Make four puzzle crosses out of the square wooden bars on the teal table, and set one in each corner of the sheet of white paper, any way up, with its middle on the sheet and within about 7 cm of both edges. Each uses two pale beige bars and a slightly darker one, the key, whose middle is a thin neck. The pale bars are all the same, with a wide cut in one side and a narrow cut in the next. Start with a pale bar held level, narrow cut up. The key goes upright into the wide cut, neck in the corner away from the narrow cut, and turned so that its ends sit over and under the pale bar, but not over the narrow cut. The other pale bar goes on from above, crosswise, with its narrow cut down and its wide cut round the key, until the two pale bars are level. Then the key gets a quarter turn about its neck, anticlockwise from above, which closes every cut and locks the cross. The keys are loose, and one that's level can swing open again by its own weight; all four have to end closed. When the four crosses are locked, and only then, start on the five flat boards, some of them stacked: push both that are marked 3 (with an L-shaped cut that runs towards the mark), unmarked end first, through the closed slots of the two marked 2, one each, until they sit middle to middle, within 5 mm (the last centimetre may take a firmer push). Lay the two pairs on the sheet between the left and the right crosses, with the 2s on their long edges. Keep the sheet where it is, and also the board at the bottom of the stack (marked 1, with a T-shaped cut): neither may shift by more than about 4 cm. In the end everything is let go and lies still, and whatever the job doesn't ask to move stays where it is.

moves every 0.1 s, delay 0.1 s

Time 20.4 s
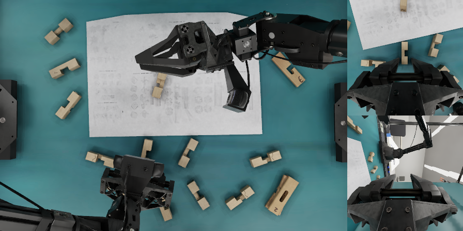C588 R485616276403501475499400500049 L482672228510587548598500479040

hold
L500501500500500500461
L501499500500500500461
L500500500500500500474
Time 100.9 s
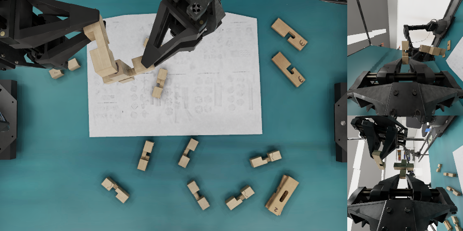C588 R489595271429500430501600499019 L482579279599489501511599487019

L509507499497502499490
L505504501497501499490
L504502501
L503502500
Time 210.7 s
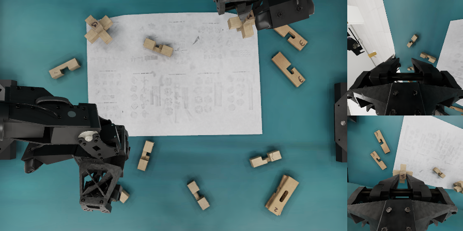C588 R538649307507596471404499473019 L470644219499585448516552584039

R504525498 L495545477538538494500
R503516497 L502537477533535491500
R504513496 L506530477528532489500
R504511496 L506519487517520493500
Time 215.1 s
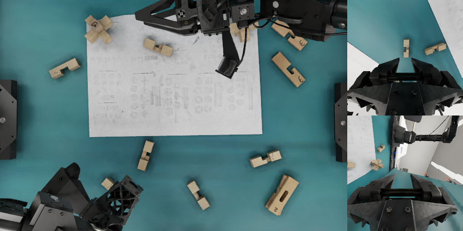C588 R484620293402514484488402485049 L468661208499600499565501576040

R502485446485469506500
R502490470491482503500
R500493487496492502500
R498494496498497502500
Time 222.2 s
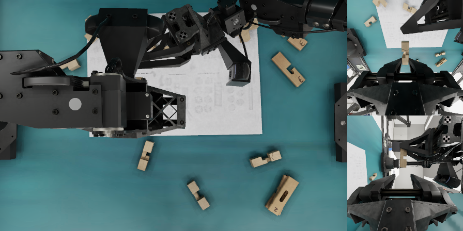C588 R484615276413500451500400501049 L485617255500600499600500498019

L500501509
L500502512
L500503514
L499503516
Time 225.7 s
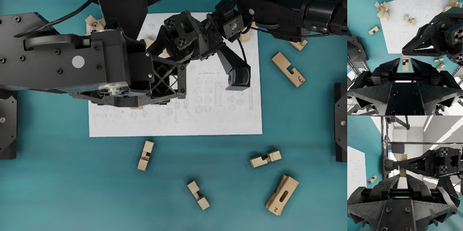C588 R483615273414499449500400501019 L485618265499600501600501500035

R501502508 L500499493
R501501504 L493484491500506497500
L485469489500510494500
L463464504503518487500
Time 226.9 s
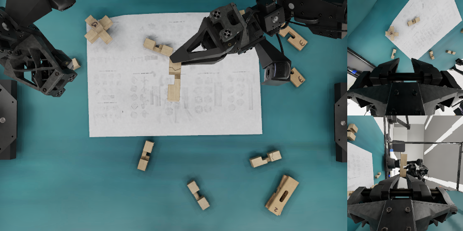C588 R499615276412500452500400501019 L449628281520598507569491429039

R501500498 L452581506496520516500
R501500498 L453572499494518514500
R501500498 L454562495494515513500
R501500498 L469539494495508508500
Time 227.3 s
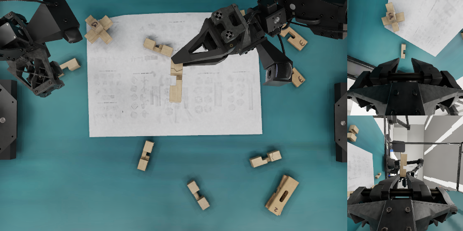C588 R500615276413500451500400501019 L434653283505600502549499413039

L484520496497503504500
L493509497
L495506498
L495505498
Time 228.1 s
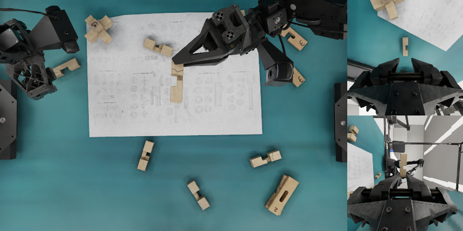C588 R500615276413500451500400501019 L428660282500600499544499410039

hold
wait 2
L500509500
L501518500
L501523501
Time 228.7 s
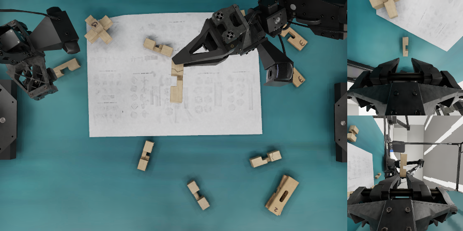C588 R500615276413500451500400501019 L428662282500600499544499410039

L501523500
L501521500
L501519500
L500514499
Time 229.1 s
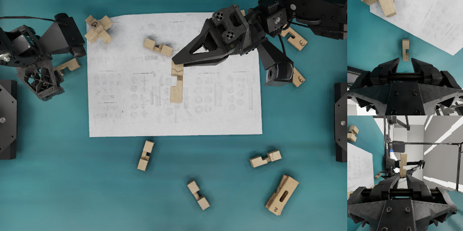C588 R500615276413500451500400501019 L428670283500600499544499410039

L500509500
L500505499
L500504499
L500502499
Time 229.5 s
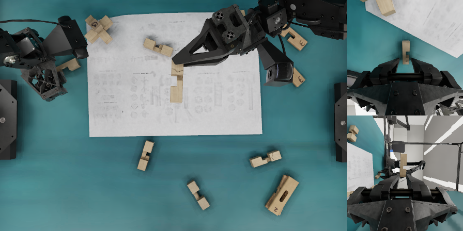C588 R500615276413500451500400501019 L428673283500600499545499410039

hold
hold
hold
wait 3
L499500500500500500461
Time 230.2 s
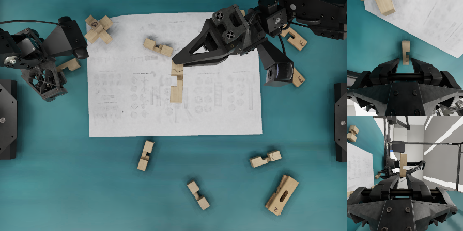C588 R500615276413500451500400501019 L428674283500600499545499410039

L500500500500500500461
L500500500500500500474
L500500500500500500482
L500500500500500500482
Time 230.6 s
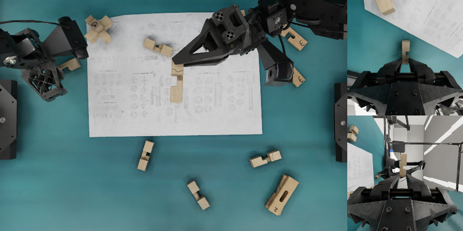C588 R500615276413500451500400501019 L428674283500600499545499411019

L500500500500500500482
L506481505503500497490
L512462510506501495490
L539454525517503482490
L563457537527506470490
L579456533529509460490
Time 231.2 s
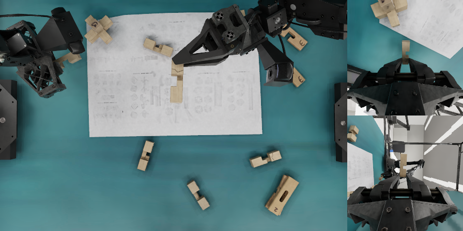C588 R500615276413500451500400501019 L434664287511599509544503410019

L585451524527512456490
L583444506522515455490
L578442491518517455490
L569437473512520456490
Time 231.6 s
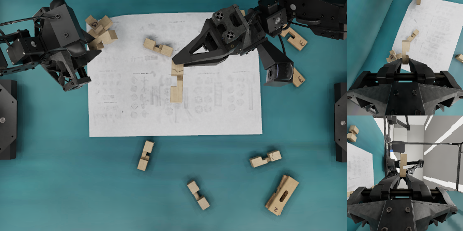C588 R500615276413500451500400501019 L462649293560575530536508407019

L562435460508524457490
L550437448505527461490
L542440442502527463490
L536459456500520474490
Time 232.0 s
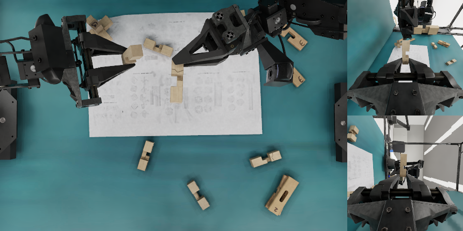C588 R500615276413500451500400501019 L483628279593533513513501401019

L534476470499513483490
L524485487500506491490
L514488495500503495490
L507491500501501497490
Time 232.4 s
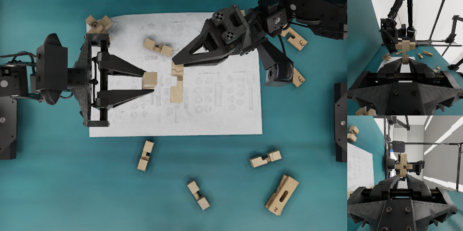C588 R500615276413500451500400501019 L491622269599517498499498400019

L505492500
L504491501501500497490
L504491501
L503493500
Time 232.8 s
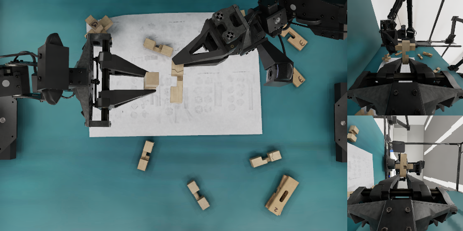C588 R500615276413500451500400501019 L492622269599516498498498400019

L502495500
L501497499
hold
hold
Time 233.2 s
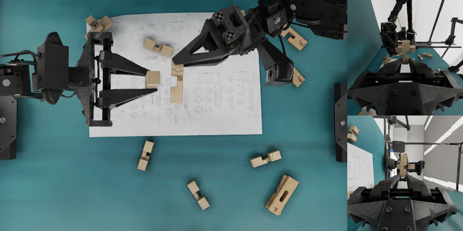C588 R500615276413500451500400501019 L492620269599514498498498400019

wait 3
L503499497497502501490
L506500493495504501490
L509500495496504501490
L510503498498502502490
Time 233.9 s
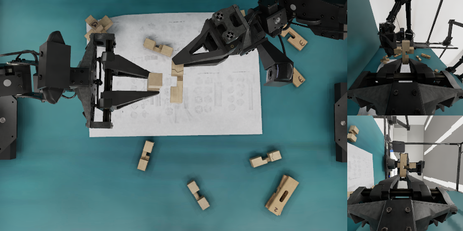C588 R500615276413500451500400501019 L494619267599514494495495400019

L511503500
L511503500
L509503500
L507503500
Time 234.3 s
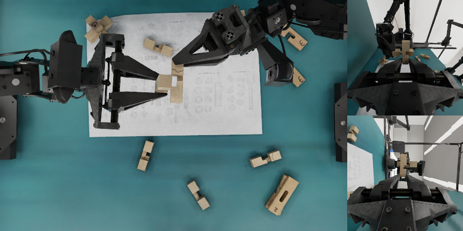C588 R500615276413500451500400501019 L497619267599515493494495400019

L504505500
L503505500
L502507501
L501508500
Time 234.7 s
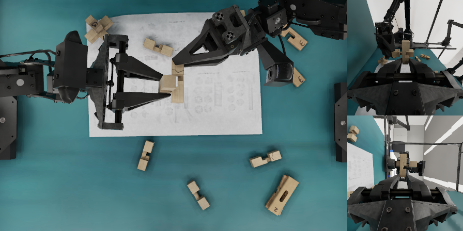C588 R500615276413500451500400501019 L498620267599515494494494400019

L500509500
L499511501
L499511500
L498511500499500501490
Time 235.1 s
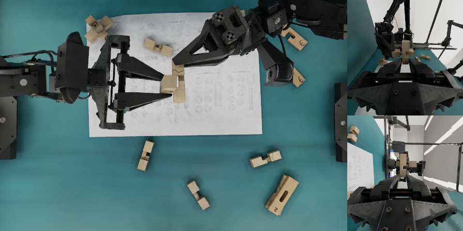C588 R500616276413500451500400500019 L499620267599513493494494400019

L499510500499500499490
L501509500499500497490
L502509500500499497490
L502508500500499497490
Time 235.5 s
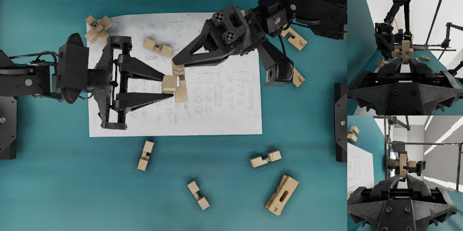C588 R500615276413500451500400500019 L499621267599509493494495400019

L500508500
L498508500
L498507500
L498508499
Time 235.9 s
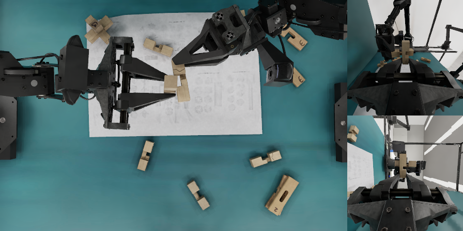C588 R500615276413500451500400501019 L500621267600506494494495400019

L498508500
L498507499
L499504499
L499502499
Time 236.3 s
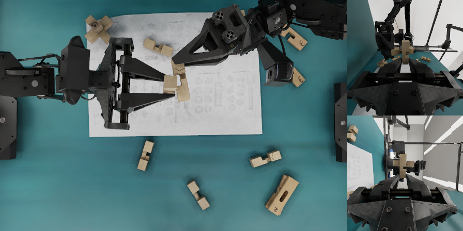C588 R500615276413500452500400501019 L500623267600507494495494400019

hold
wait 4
L501500500500497501490
L502500500501494502490
L502500499501491503490
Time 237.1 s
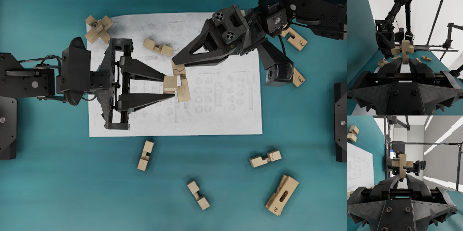C588 R500616276413500451500400500019 L500623267600508496497495400019

L501500500501490504490
L500500500500489504490
L500500500500490504490
L501501500500493501490
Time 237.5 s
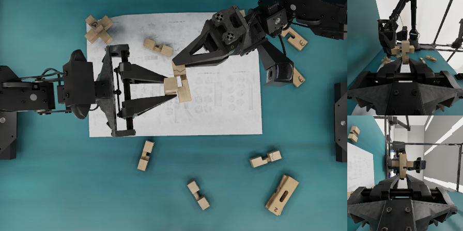C588 R500616276413501451499400500019 L500624267599513510510498401019

R500498501 L503500501500497497490
L504499501500499495490
L505500501501500495490
L504500500
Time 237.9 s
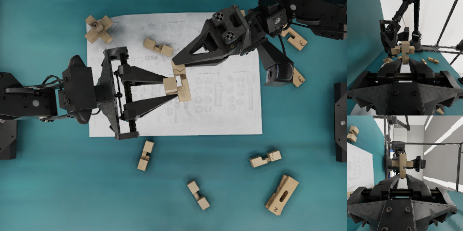C588 R500615276413500451500400501019 L501623267599510513513497401019

L502501500
hold
hold
hold
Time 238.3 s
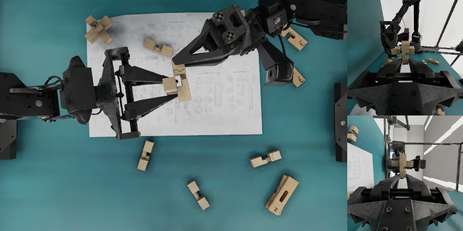C588 R500615276413500451500400501019 L501623267599508513513497401019

hold
L499500499
L497499498
L491499497
L485499496
L479492495498498511490
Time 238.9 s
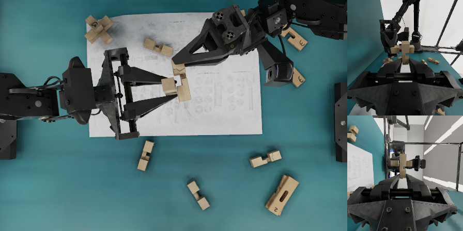C588 R500615276413500452500400501019 L500624267599509512513497401019

L477482496497495520490
L485484496497496516490
L498487497496499506490
L507490501
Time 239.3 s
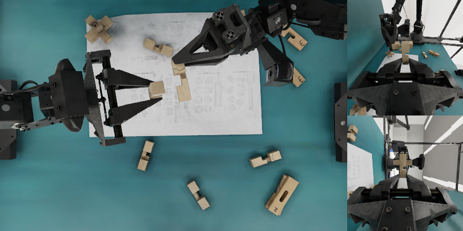C588 R500615276413500452500400501019 L494623265595528515516499401019

L510489503
L507492503
L505494503
L503494503
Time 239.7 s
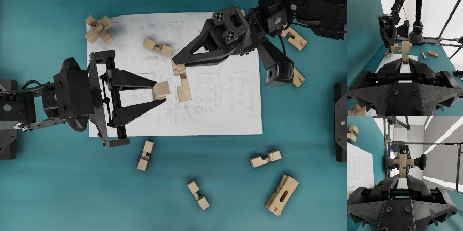C588 R500615276413500451500400501019 L495622265595528515516498401019

L502495503
L502495503
L502494503
L501496503
L501497502
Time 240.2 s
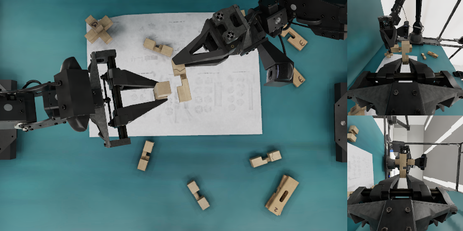C588 R500615276413500451500400501019 L496621265595528515516498401019

L500498502
hold
hold
hold
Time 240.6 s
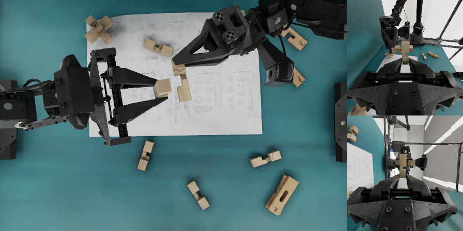C588 R500615276413500451500400501019 L496621266595527515516498401019

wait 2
L504499502
L507499504
L509501504
L510503503
L508504501
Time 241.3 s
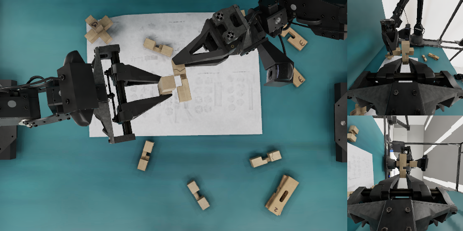C588 R500615276413500451500400501019 L499620267595526515517497401019

L507503501
L504504501
L502505500
L501506500
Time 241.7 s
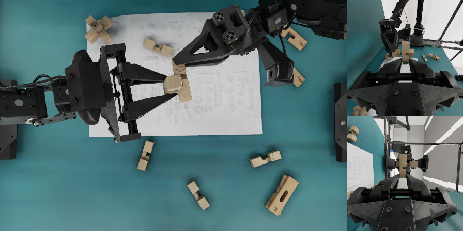C588 R500615276413500451500400500019 L500620267595526515516498401019

L501509500
L500510500
L499512500
L499512500
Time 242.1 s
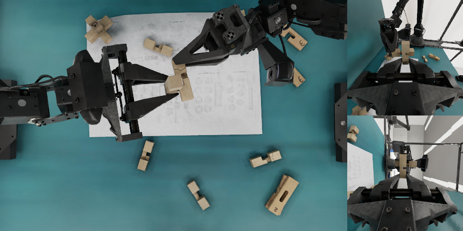C588 R500615276413500451500400500019 L501620267596525515516497401019

L498512499501500501490
L499511499501500499490
L500510500501500498490
L501508499501500497490
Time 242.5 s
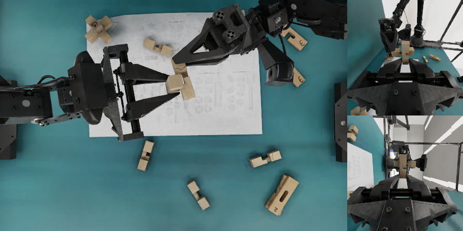C588 R500615276413500451500400501019 L501621267596522516517498401019

L501507500501500497490
L500508499
L499507498
L498507498
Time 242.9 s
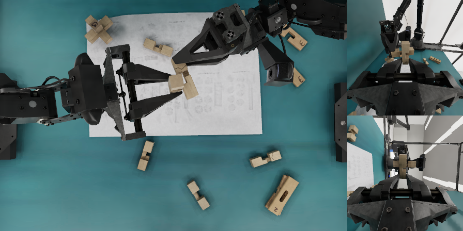C588 R500615276413500452500400501019 L502621268597518516517498401019

L498507498
L498507498
L498507498
L498507498
L498505499
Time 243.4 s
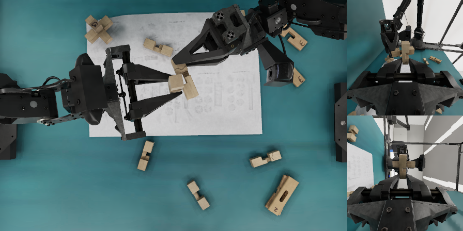C588 R500615276413500451500400501019 L502622268597518516517498401019

L499502500
hold
hold
hold
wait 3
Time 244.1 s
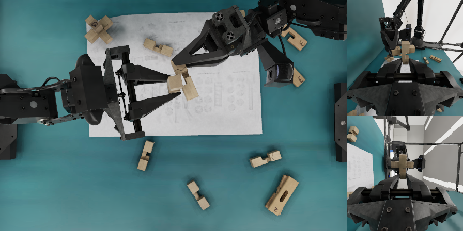C588 R500615275413500451500400501019 L502623268597519516517498401019

hold
L498499500501500501490
L497498501
L492496498
L487494496
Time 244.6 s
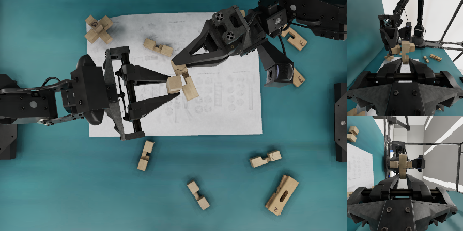C588 R500615275413500451500400501019 L501625268596521516517498401019

L487487496500494501490
L490486493499490503490
L493485490497487504490
L494485490495486504490
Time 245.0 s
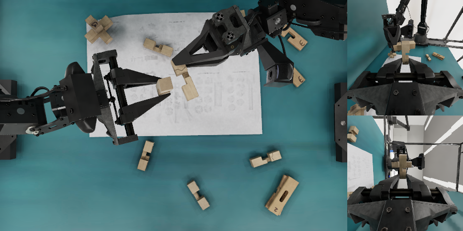C588 R500615275413500451500400501019 L496624266593527526527502404019

L500486495495490501490
L505487500496495498490
L509487504498498497490
L511489505
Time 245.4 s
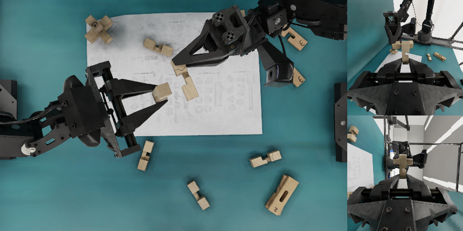C588 R500615275413500451500400501019 L496622264590530532534499406019

L509492504
L506494503
L504493501
L504493502
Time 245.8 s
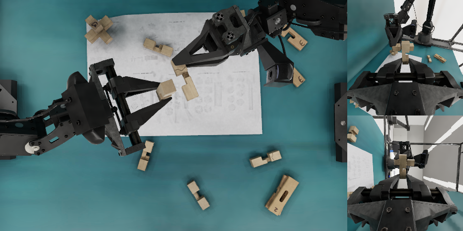C588 R500615275413500451500400501019 L497622265590531532534498406019

L504493502
L504493502
L503495501
L502497500
hold
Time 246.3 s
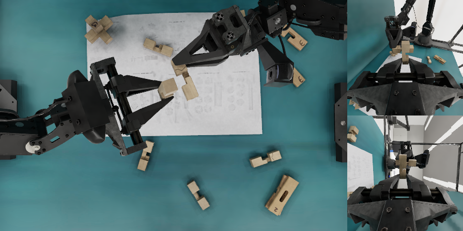C588 R500615276413500451500400501019 L498620265590529532534498406019

hold
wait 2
L503501501500498500490
L506501503500496500490
L508501503500497499490
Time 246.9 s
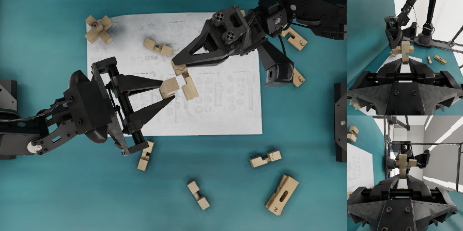C588 R500615276413500451500400501019 L499620266589529534536498407019

L508500502
L507500501
L506499502
L504500502
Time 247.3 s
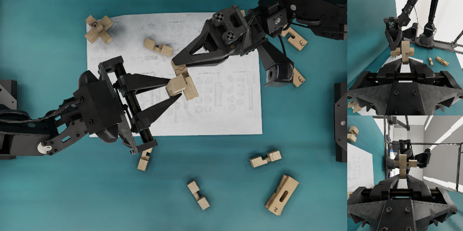C588 R500615276413500451500400501019 L502621267589529535537499407019

L502501501
L501503500
L500506499
L499506500
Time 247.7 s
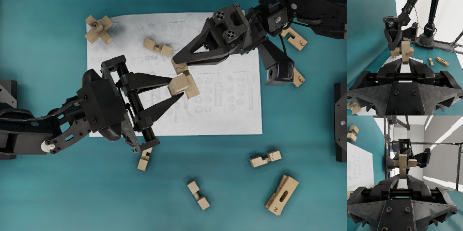C588 R500615276413500451500400500019 L502621267589528535537499407019

L499508499
L498509499
L497509499
L498507500501500498490
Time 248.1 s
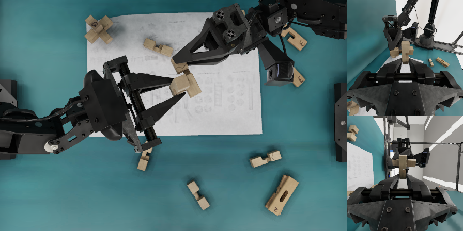C588 R500615276412500452500400501019 L503622267589527535537498407019

L499506500502500496490
L500503501502500496490
L500503501502500497490
L499503501
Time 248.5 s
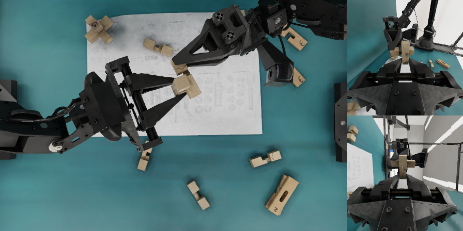C588 R500615276413500451500400501019 L504622267591523536537498407019

L497503501
L496504501
L496503501
L497503501
